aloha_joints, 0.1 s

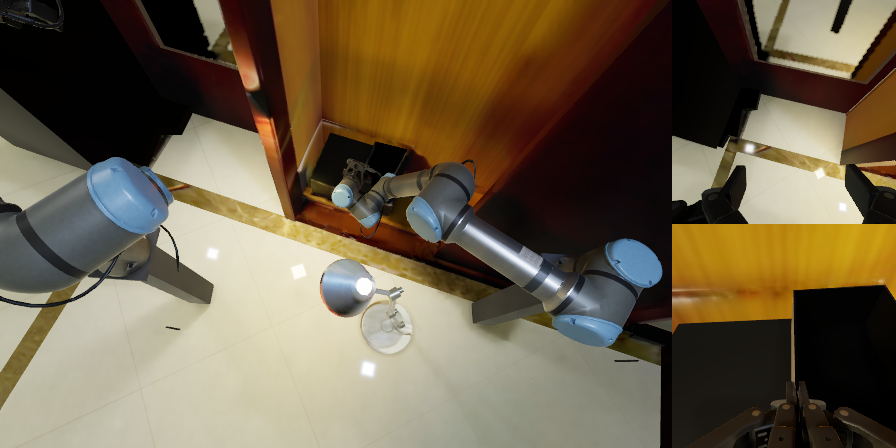R joints -217 5 53 -169 223 63, 517 -47 220, 74 -26 -62, -33 -95 1, 4. L joints -45 -54 -110 -85 71 42, 377 703 981, 49 -1 -87, -1 -100 1, 88. Camera -262 27 1545, 37 1 -93, 7 -100 1
[-0.787, -0.943, -1.919, -1.488, 1.239, 0.725, 1.00, -3.779, 0.092, 0.925, -2.950, 3.888, 1.096, 0.05]

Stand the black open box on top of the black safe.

[-0.787, -0.943, -1.919, -1.488, 1.239, 0.725, 1.00, -3.780, 0.097, 0.922, -2.949, 3.889, 1.096, 0.00]
